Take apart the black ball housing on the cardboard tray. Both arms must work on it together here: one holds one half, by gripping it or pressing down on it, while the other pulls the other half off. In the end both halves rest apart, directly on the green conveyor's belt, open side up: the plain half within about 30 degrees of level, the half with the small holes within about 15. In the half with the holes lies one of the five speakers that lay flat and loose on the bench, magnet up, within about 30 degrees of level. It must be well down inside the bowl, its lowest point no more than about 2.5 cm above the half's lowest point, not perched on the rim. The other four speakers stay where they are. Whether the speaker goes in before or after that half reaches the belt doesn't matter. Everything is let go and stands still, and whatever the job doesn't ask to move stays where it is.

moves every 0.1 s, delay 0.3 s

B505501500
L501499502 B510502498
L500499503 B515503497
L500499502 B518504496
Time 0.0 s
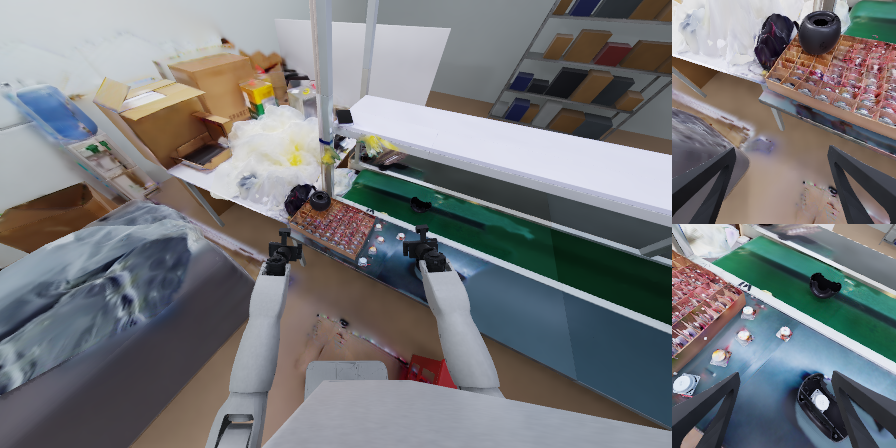C553 R589682364509561579599485500089e581652213 L447685362495562578599511497089e452652211 E500553

B519504496
B519505496
B519505496
B519505496
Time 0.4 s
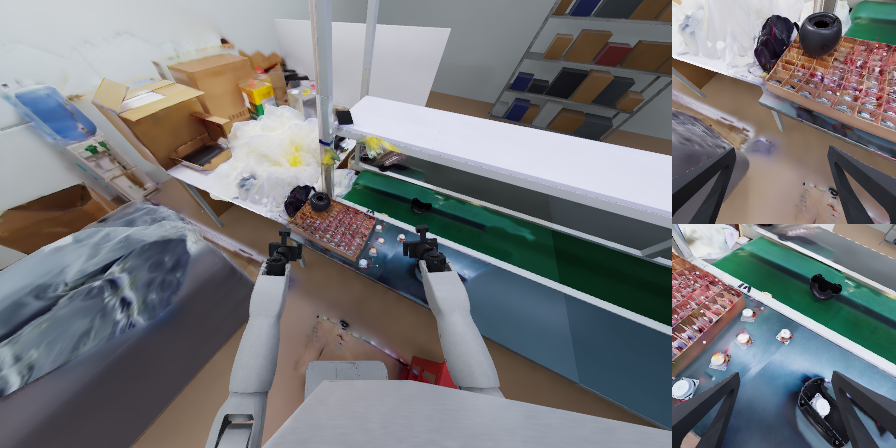C553 R584685366509561579599485501089e577654215 L441687363495562578599511498089e448655212 E500553

B519505496
B520505495
B520505495
B520505496
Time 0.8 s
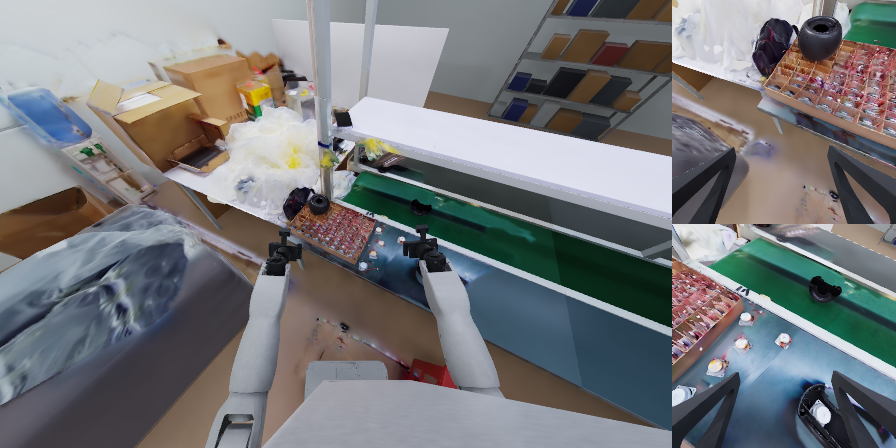C553 R587684365508561579599485501089e581654213 L445687361495562578599511498089e452654210 E500553

B520505496
B519505496
B519505496
B519505495
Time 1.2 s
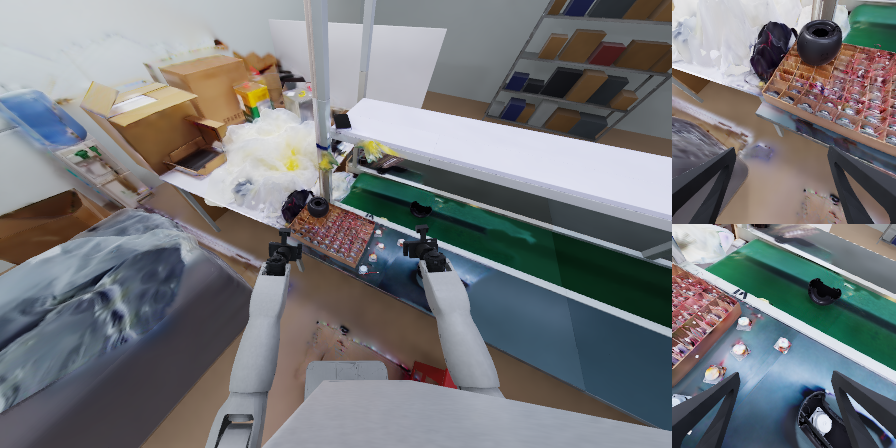C553 R592682362511561578599485498089e580651210 L449684363497562579599511495089e451651212 E500553

B519504495
B519504496
B519505496
B519505496
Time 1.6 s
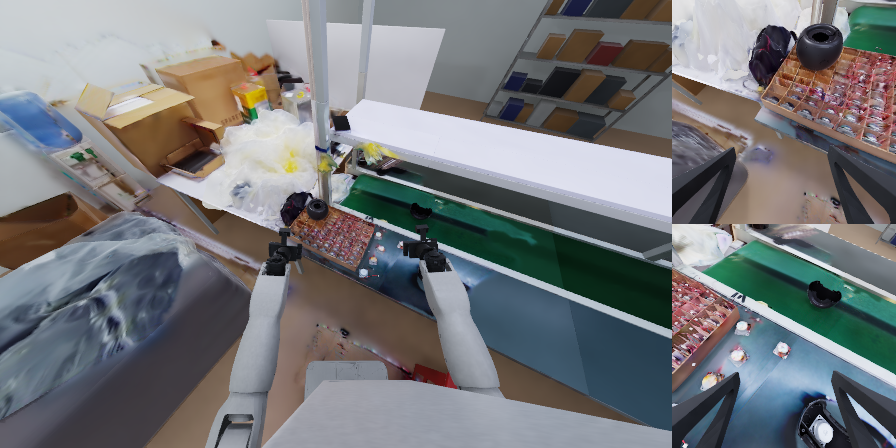C553 R588685359510561578599485499089e578655208 L445688359496562579599511496089e450655207 E500553

B519505496
B520505495
B520505495
B520505496
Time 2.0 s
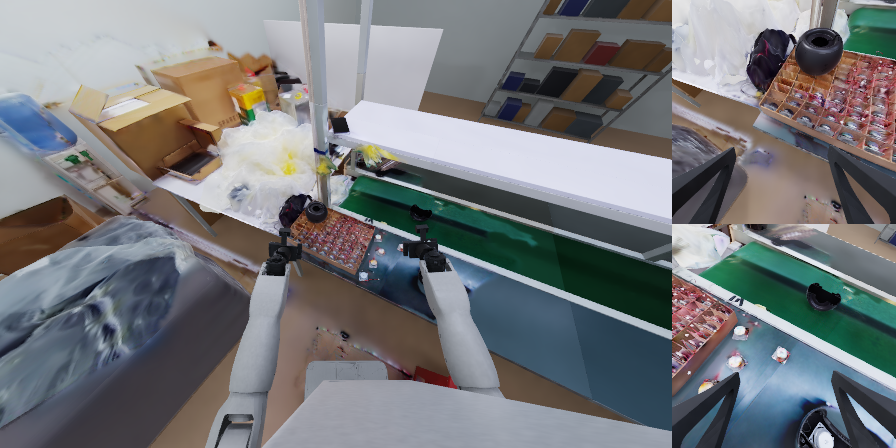C553 R586682368509561579599485501089e578651216 L443684365495562578599511497089e449651214 E500553

B519505496
B519505496
B519505496
B519505496
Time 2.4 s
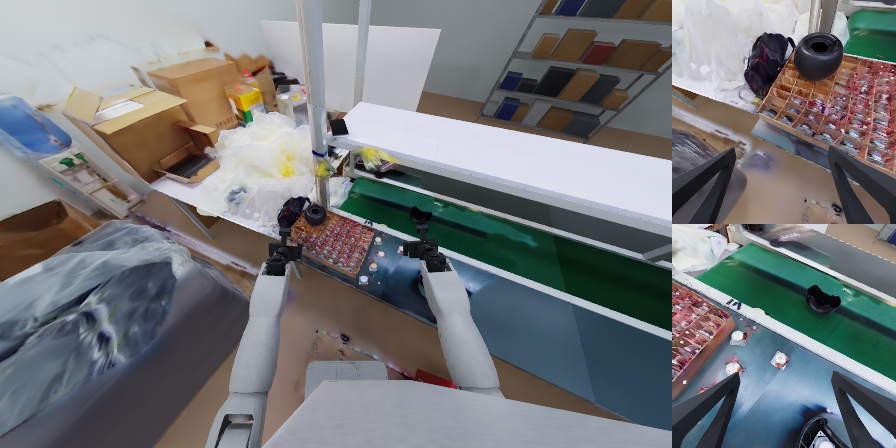C554 R586690362510561579599485500089e577659211 L443692361496562578599511497089e448659210 E500553

B519505495
B519505495
B519505496
B520505496
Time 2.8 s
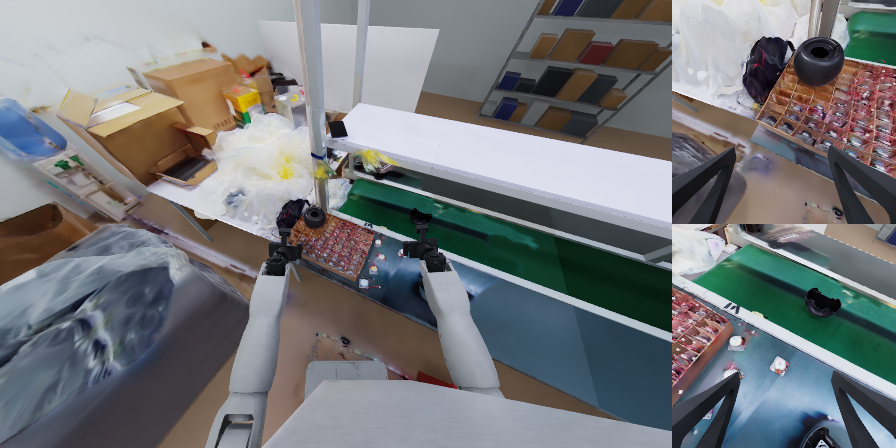C553 R587685361510561578599485499089e577655210 L444687361496562578599511496089e448655209 E500553

B520505496
B520504496
B519505496
B519505495
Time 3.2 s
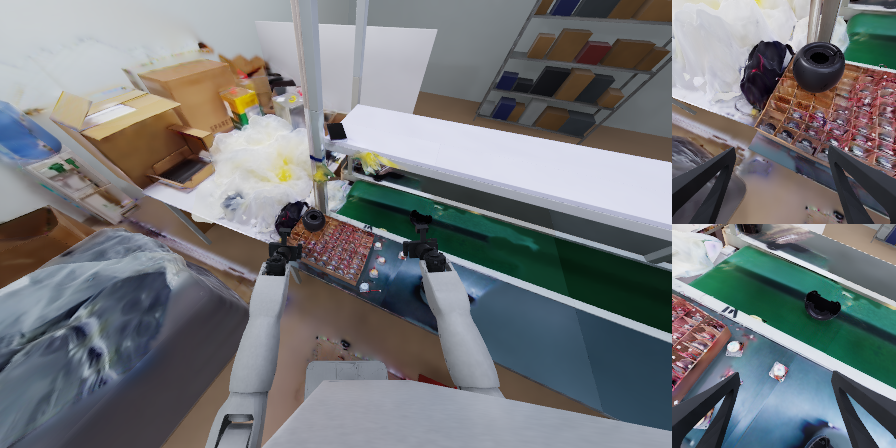C553 R590682365509561579599485500089e582652213 L447685363495562578599511497089e453652211 E500553

B519505495
B519505496
B519505496
B519505496
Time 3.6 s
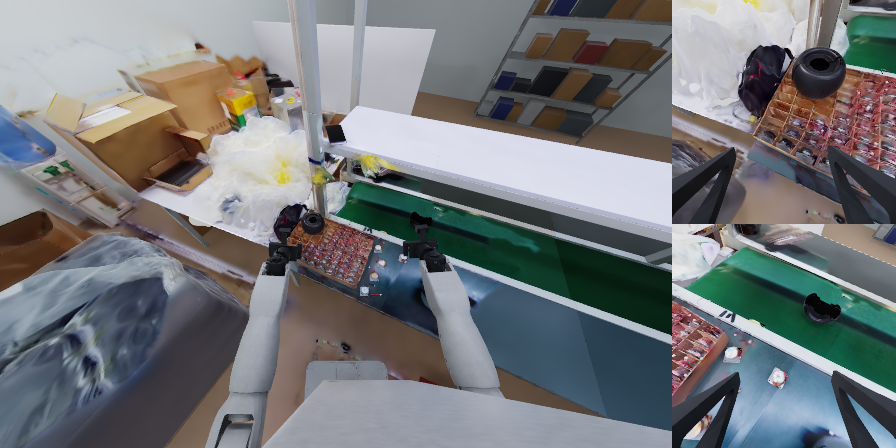C553 R588683364509561579599485500089e580653213 L445685362495562578599511497089e451653210 E500553

B519505496
B520505495
B520504495
B520504496
